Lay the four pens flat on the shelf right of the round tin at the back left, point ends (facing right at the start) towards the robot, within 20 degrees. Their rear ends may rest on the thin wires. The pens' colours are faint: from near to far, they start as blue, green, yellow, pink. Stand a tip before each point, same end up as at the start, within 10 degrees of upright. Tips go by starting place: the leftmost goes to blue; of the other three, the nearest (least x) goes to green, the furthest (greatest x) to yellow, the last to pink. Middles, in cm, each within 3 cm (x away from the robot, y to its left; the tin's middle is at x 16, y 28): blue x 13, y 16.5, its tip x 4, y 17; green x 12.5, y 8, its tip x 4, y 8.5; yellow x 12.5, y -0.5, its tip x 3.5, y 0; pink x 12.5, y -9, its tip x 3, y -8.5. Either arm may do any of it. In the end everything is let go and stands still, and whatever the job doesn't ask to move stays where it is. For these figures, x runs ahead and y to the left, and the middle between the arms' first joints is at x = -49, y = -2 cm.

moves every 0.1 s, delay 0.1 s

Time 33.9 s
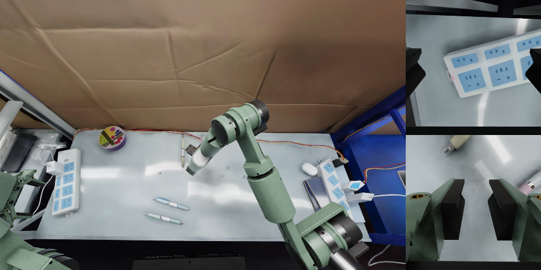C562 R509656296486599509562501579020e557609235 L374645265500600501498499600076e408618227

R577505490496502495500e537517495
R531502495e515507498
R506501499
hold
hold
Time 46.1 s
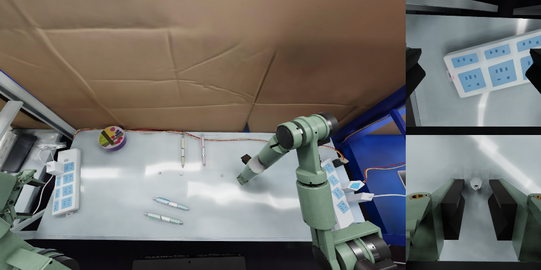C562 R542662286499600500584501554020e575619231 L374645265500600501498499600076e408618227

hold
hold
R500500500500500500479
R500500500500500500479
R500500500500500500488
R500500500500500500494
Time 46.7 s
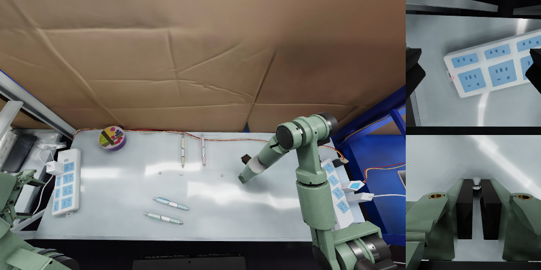C562 R542662286499600500584501554006e575619231 L374645265500600501498499600076e408618227

R500500500500500500494
R500500500500500500494
R500492500
R500484500
R490478500500497500494
R478472503500495500494
R473470504500494500494
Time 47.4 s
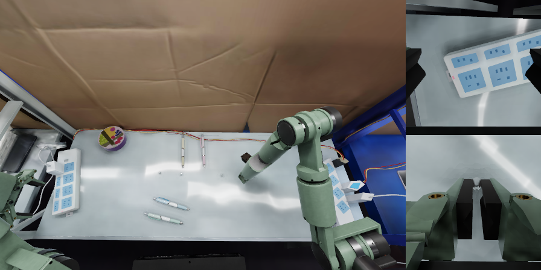C562 R539655286499600499582501557006e572616234 L374645265500600501498499600076e408618227

R473470503500494500494
R485482502500497500494
R496494501
hold
hold
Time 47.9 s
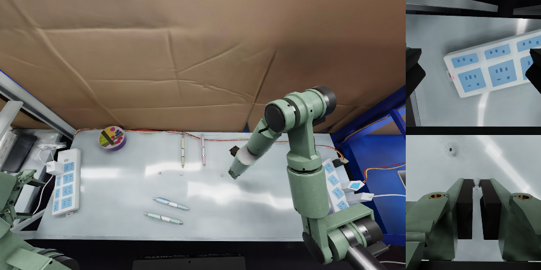C562 R531646287499600499579501561006e563609238 L374645265500600501498499600076e408618227

hold
R492504502e494499499
R472514508500499501494e480497495
R450525510500496501494e464493491
R440532506500494500494e457491487
R444531500500494500494e460490486
R462521497500495500494e473493490
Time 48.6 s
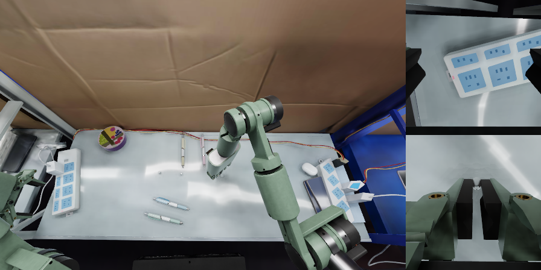C562 R509660289499600498575501566006e552607234 L374645265500600501498499600076e408618227

R483508498e489496496
R496501499
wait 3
R500501500
hold
R500502500
R500503500
R500503500e508501505
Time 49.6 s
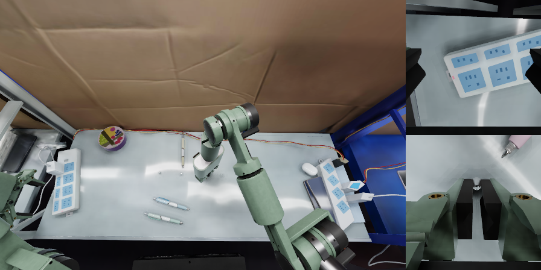C562 R505662288499600499573501568006e547605232 L374645265500600501498499600076e408618227

R500502500e509501506
R500500500
R500500500
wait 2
R500501500500500500516 L505497500500502500460
R500500500500500500516 L510494499500504500460
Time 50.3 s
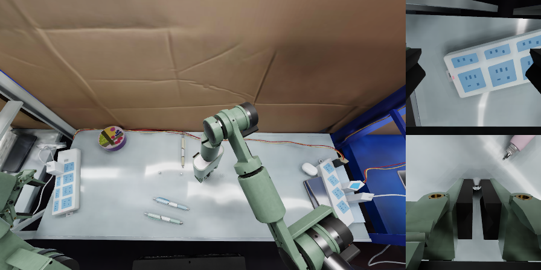C562 R504663288499600499573502568007e549605234 L374645265500600500499500600068e409618227

R500500500500500500514 L512492499500505500460
L512492499500505500472
L512492499500505500492
Re507500505 L509494500500503500500
R500492500e507497508 L517489499500506500500
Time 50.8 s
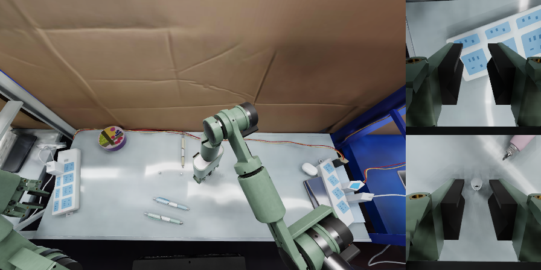C562 R504663288499600498573502568020e549605234 L380641265500600500507500600020e412616228

R501484500 L528482498500511500500
R503479500500506500500 L532479498500513500500
R507479500500512500500 L532480498500513500500
R505488500500507500500 L519488499500507500500
R501497500 L506496500
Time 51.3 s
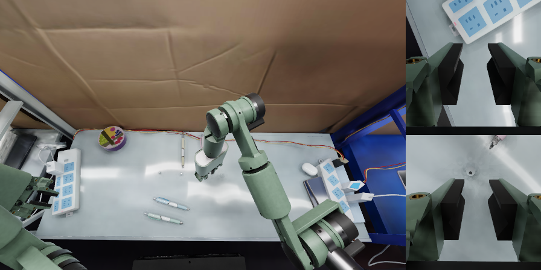C562 R506655288499600499580501560020e551604236 L394632264500600501526499597020e418612230

hold
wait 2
R506498501500502500500e504502501
R526495503500506501500e514508501
R552492504500512501500e526515500
R574491503499517501500e537519500
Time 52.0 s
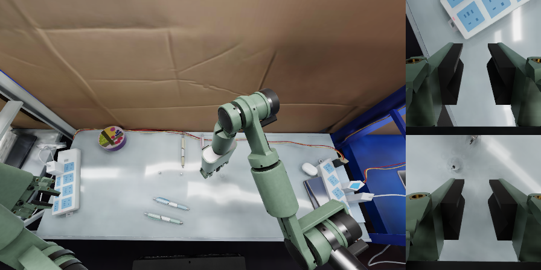C562 R517652290498600499585502553020e557606237 L394632264500600501526499597020e419612230

R586490499499519500500e543520499
R591490493500520499500e545520496
R585491487501520499500e542518494
R568493485501516499500e534514494
R541495489500510499500e522507496
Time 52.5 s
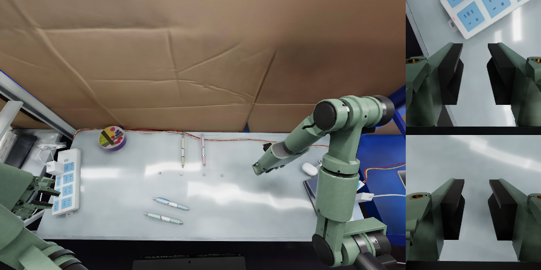C562 R560647288499600500598501521020e575614236 L394632264500600501526499597020e419612230

R516498496500504499500e509502499
R503500499
hold
hold
hold
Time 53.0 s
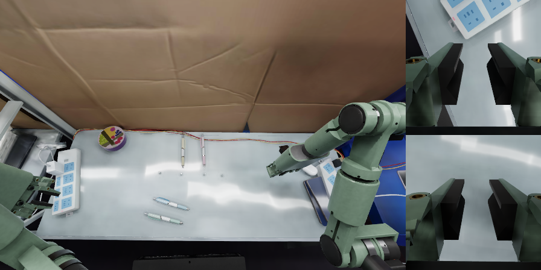C562 R564646286499600500598501518020e579616235 L394632264500600501526499597020e419612230

L501500502501502500500e500500500
L503498508502509501500e499500500
L507497515504517503500e499500500
L513495521505525504500e499501499
L520494525505533505500e498501500
L527494528506540507500e498501499
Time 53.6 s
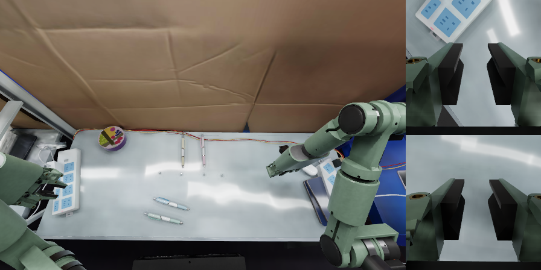C562 R564646286499600500598501518020e579616235 L400630273496600509560495580020e419612230

L535495527506545508500e498501498
L544497524504549508500e498501499
L552500520503552509500e498500499
L558504513502554510500e498501498
L562510503500555510500e499501498
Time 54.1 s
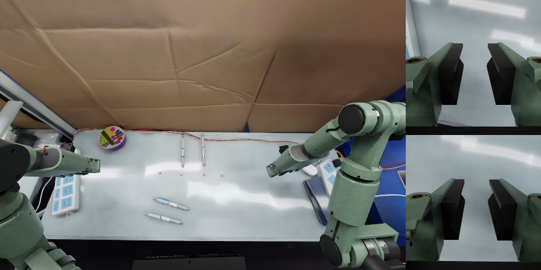C562 R564646286499600500598501518020e579616235 L424629285494598521600506498020e418612229

L563515493498556510500e500501497
L562521483496555510500e500501497
L559526475494552510500e500501497
L553530467493549509500e500501497
L545531462492546508500e500502497
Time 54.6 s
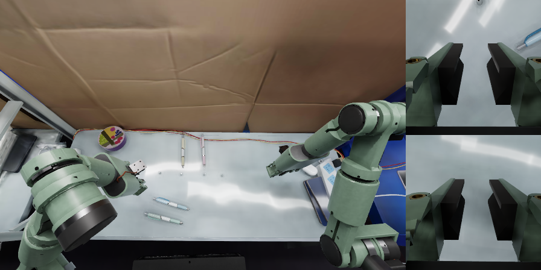C562 R564646286499600500598501518020e579616235 L457640276497598517548516414020e418612228

L536531459491541507500e501502497
L528530460491536506500e501501497
L521527463492530505500e501501497
L515522468493523504500e501501498
L509516476494517503500e501500498
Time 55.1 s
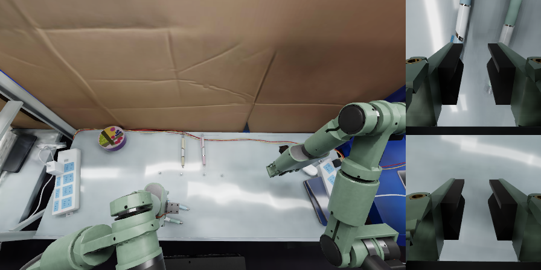C562 R564646286499600500598501518020e579616235 L472655257494600505486504401020e418613227

L504509486496510502500e501500499
L502503495499503501500e500500499
hold
hold
hold
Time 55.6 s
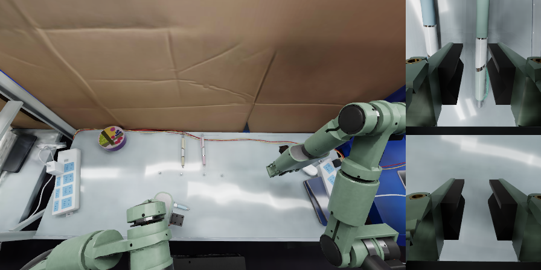C562 R564646286499600500598501518020e579616235 L472657253492600502478500403020e418613227

hold
L499501499
L499502498
L499502498e490495511
L500501498e487492515
L498501500
hold
L499501499e491494510
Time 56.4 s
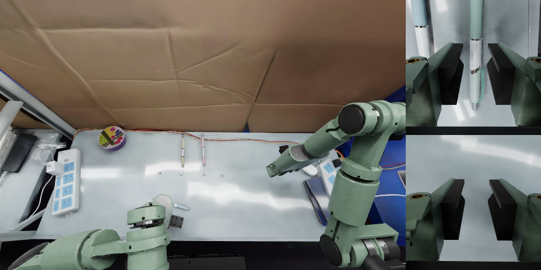C562 R564646286499600500598501518020e579616235 L472658252492600502478500402020e414611230

L500502499e489491513
L499502501
L500502500
L500502500
L500502500e491491511
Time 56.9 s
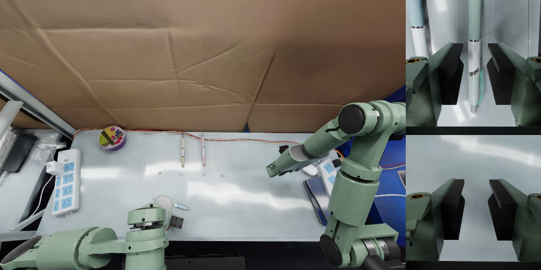C562 R564646286499600500598501518020e579616235 L472659252492600502478500403020e412609233

Le490489514
L499501502
L500502501
L500502500
L500502500e493492509
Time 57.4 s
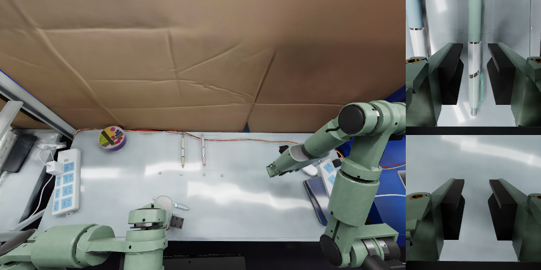C562 R564646286499600500598501518020e579616235 L472660252492600502478500402020e409607236

L500503500e492490511
L499501501
L500501500
L500502500
L500503500e495494507
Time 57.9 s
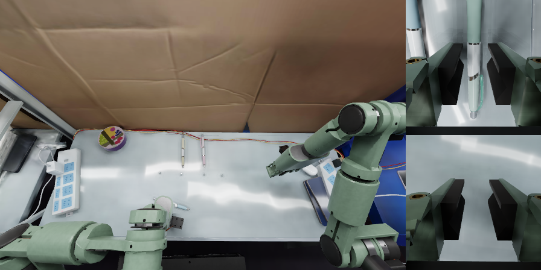C562 R564646286499600500598501518020e579616235 L472661251492600502478500403020e407604239

L500503500e494492508
L499502502
hold
L500501500
L500502500
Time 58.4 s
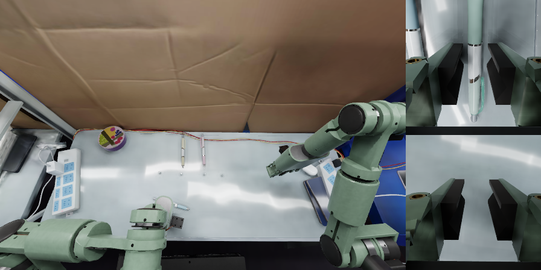C562 R564646286499600500598501518020e579616235 L472662252492600502478500402020e406602241

L500502500e496493506
L500502500e495492507
L500500500
L500500500
hold
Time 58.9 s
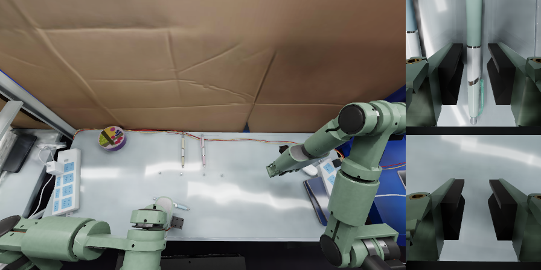C562 R564646286499600500598501518020e579616235 L472663251492600502478500403020e405601242

L500499500
hold
L500500500500500500480
L500500500500500500480
L500500500500500500489
L500500500500500500491
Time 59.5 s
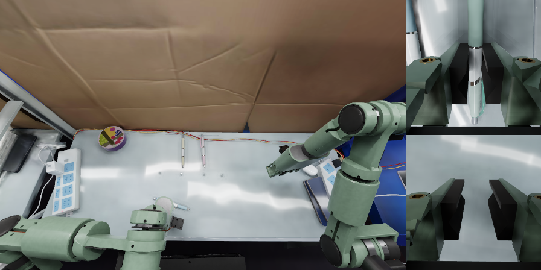C562 R564646286499600500598501518020e579616235 L472663251493600502477500403010e405600243

L500500500500500500491
L500500500500500500491
L500492500
L500484500
L498473515500508500491
L496464529500517500491
L495461535500519500491
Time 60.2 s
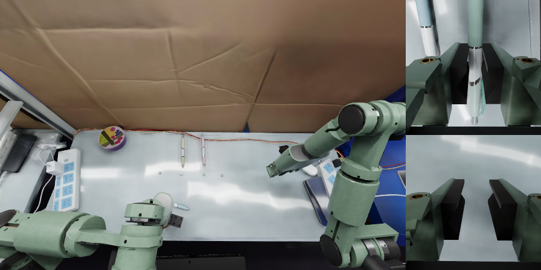C562 R564646286499600500598501518020e579616235 L471653257493600503465500406010e405594246

L496461535500518500491e494460522
L498477521501509500491e495475514
L499492507
hold
hold
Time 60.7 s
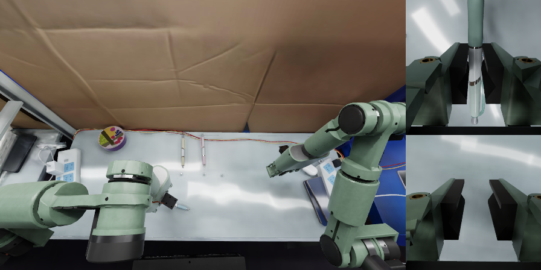C562 R564646286499600500598501518020e579616235 L470643266493600505451501413010e403583253

hold
L500501501500501500491e499500500
L501502503499503499491e499500500
L502503506499505499491e499500500
L502505509499506500491e500499500
L503506512499508500490e500498501
L503507515499510499490e499499501
L503508518498512498490e499499501
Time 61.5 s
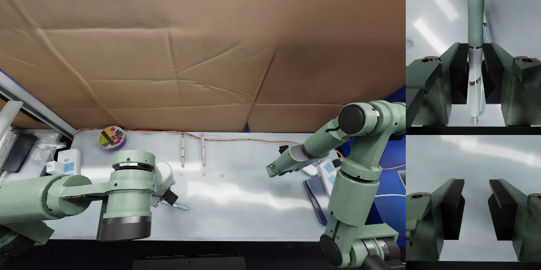C562 R564646286499600500598501518020e579616235 L471646271495600503439499421010e403583253

L502509520498513498490e499498501
L502509522499514499490e500498501
L501509525500515499490e501498501
L500510527500515498490e499498501
L498511527500515498490e499498501
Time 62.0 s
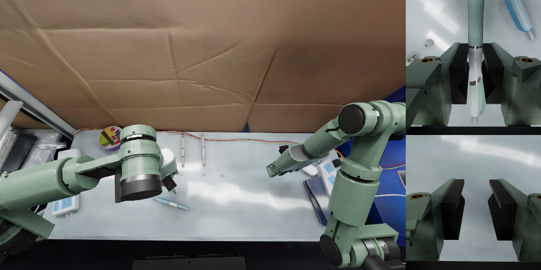C562 R564646286499600500598501518020e579616235 L472651283498600502419500441010e403582253

L497511528501516499490e500497501
L496510529501516499490e500497501
L494509529501515499490e500498501
L493509528502515499490e499498501
L492509527502514499490e499498501
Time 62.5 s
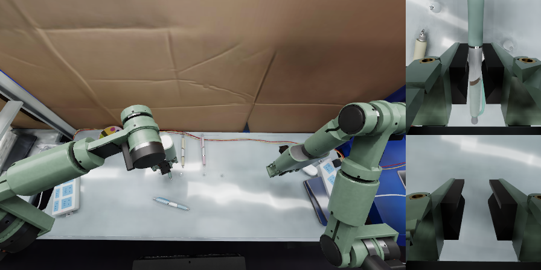C562 R564646286499600500598501518020e579616235 L469656297502600504405503469010e403581254

L491508526502513500490e499498501
L491507523502512500490e500498501
L491506521502511500490e499498501
L492506518502509500490e499499501
L493505514502507500490e500499500
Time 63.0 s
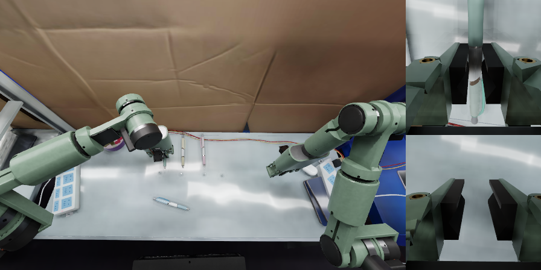C562 R564646286499600500598501518020e579616235 L464660309503600507401504490010e402580254

L495503510501505500490e500499500
L497501507e501499500
L499500503e501499500
hold
hold
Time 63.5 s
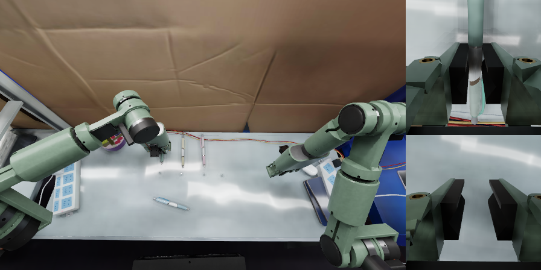C562 R564646286499600500598501518020e579616235 L462661312503600508400503494010e402580254

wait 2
L499501500
L500502500
L500503500
L500503500
hold
L500502500
L500502500
L500502500
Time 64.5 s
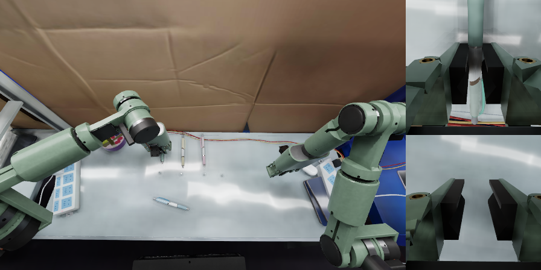C562 R564646286499600500598501518020e579616235 L462661313503600509400504494010e402580254

L500503499
L500502500
hold
hold
hold
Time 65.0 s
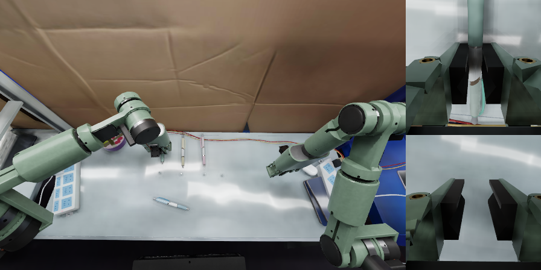C562 R564646286499600500598501518020e579616235 L462662313503600508400504494010e403581254

hold
L500500500500501500514
L500500500500501500512
L500500500500500500511
hold
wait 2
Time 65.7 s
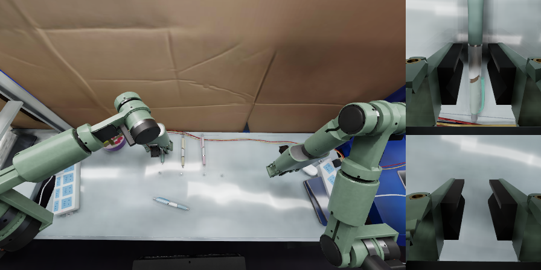C562 R564646286499600500598501518020e579616235 L462662313503600508400504495021e402580254

hold
L500492500
L500484500
L504473485500492500500
L508463471500483500500
L506477481500490500500
L501494496
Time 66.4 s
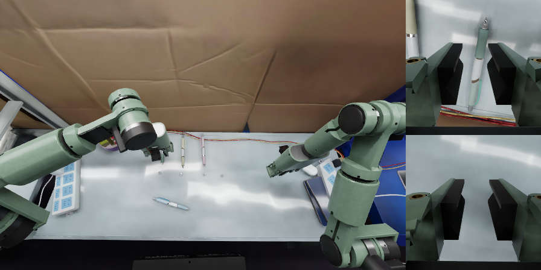C562 R564646286499600500598501518020e579616235 L465650305502600509402504481021e400579255

hold
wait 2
L501500498e501501499
L503503493500497500500e503505498
L506505487499494500500e505510495
L508508480499491501500e509515492
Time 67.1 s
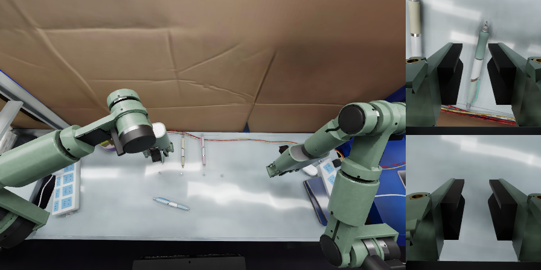C562 R564646286499600500598501518020e579616235 L465651303501600508403503476021e401581254

L511509475499488500500e511519490
L513510471498486500500e512522487
L513510469498484500500e514524485
L513509467498482499500e514526482
L512508466498480499500e514527480
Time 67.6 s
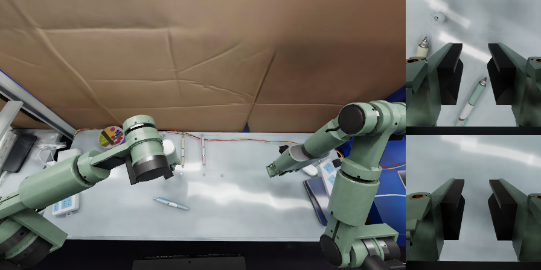C562 R564646286499600500598501518020e579616235 L472656288499600506414503448021e408592247

L511507466498479499500e515526479
L510506467498478499500e514525478
L508505469498478499500e513524477
L506504471498479498500e512522477
L505503474498480498500e511520479
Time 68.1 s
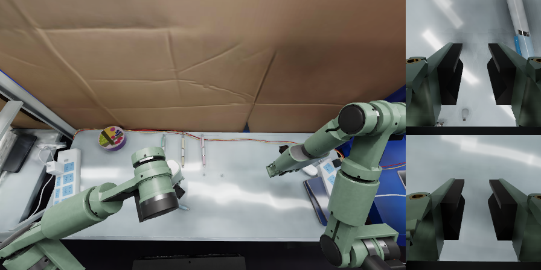C562 R564646286499600500598501518020e579616235 L477658272500600502443502418021e415604237

L503502478498482499500e510515481
L502502482498485500500e509512484
L501501487498489500500e507509488
L501501492499494500500e503505493
L500500497e501503497
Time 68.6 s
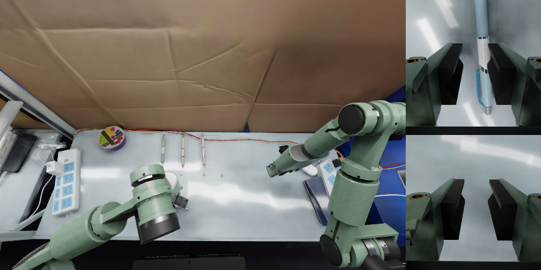C562 R564646286499600500598501518020e579616235 L478659264501600500465500406021e419610230

hold
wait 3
L500501499500499500500
L500501498500497500500
L499502498500497500500e490497508
L499502498500497499500e486495512
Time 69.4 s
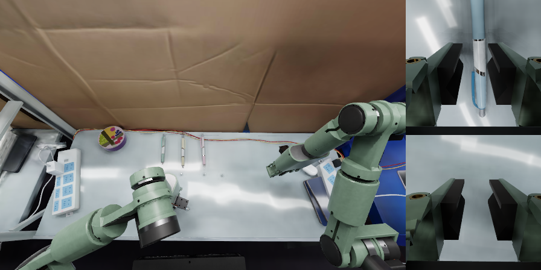C562 R564646286499600500598501518020e579616235 L478660263501600499468499405021e418610229

L498502499500497500500
L499501499500497500500
Le491494509
L500502499e488492513
L499502501
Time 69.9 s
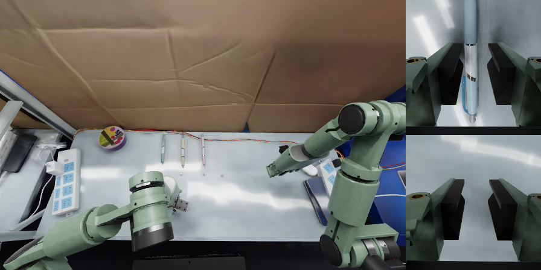C562 R564646286499600500598501518020e579616235 L477660262501600499471499404021e413609233

L499502501
L500502500
L500503500e491492510
L500503500e489490513
L498502502
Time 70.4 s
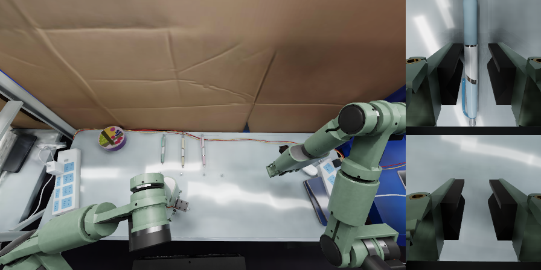C562 R564646286499600500598501518020e579616235 L477662262501600499471499404021e410607236

L500502501
L500502500
L500502500e494493508
L500502500e492491510
L499502502
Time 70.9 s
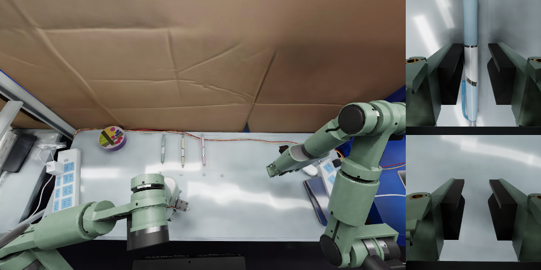C562 R564646286499600500598501518020e579616235 L477663262501600499471500404021e408605238

hold
hold
hold
hold
L500500500500499500479
L500500499500499500479
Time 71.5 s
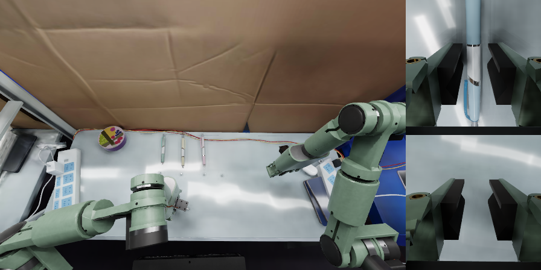C562 R564646286499600500598501518020e579616235 L477663263501600499472500404012e407604239

L500500500500500500488
L500500500500500500491
L500500500500500500491
L500500500500500500491
L500492500
L500484500
L494476509500508500491
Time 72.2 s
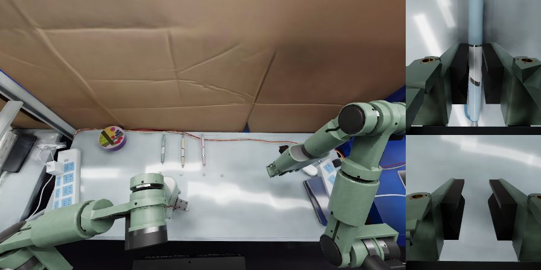C562 R564646286499600500598501518020e579616235 L477660263501600499472500404010e406601241

L488472518500517500491e488472523
L485470523501518500491e485468525
L485470524501518500491
L492482514500510500491
L498494504
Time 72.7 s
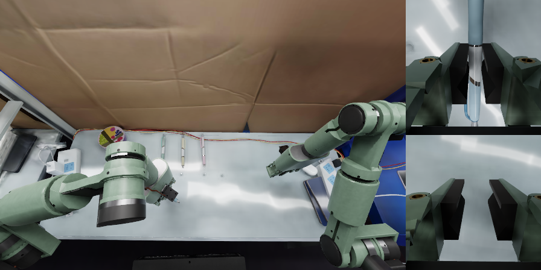C562 R564646286499600500598501518020e579616235 L471646272502600500446501416010e402591249

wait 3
L500500501e500500500
L499501504500503500491e500499501
L498503507500505500491e499498501
L496504510500506501491e499497502
L495505513500508501491e499497502
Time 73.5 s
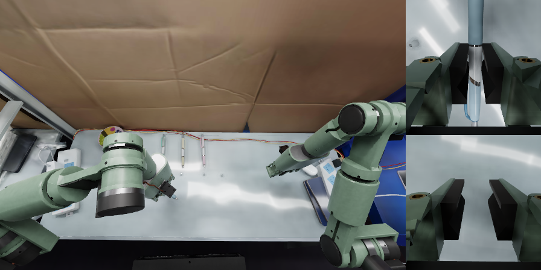C562 R564646286499600500598501518020e579616235 L470648274501600499440499420010e402590250

L494506516499510501491e498496502
L492507519499511501491e498496503
L491507521500512500491e497496503
L489508523500513500491e496495503
L487509524499514501491e497494504
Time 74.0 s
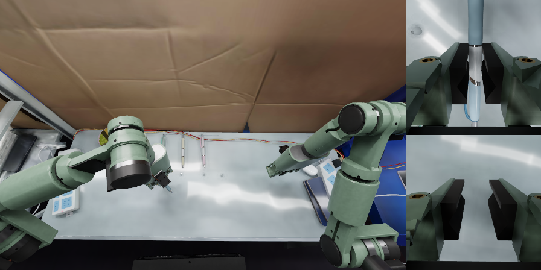C562 R564646286499600500598501518020e579616235 L466652283499600498424498436010e400588251

L486509525499514501491e498494504
L484508526500514501491e497494503
L483508526500515501491e496494503
L482507526500515500491e496494503
L481507525500514500491e496494503
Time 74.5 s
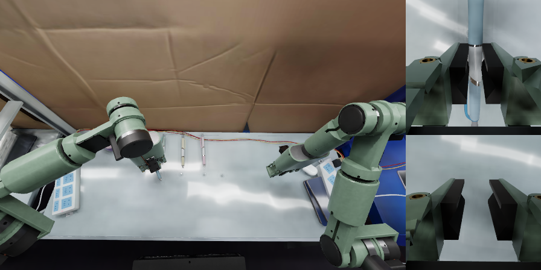C562 R564646286499600500598501518020e579616235 L457656296497600497408496461010e399585253

L481507524500513501491e497494503
L481506523500513501491e499494503
L481505521500512500491e498495503
L482504519500511500491e497495503
L483504517500510501491e499495502
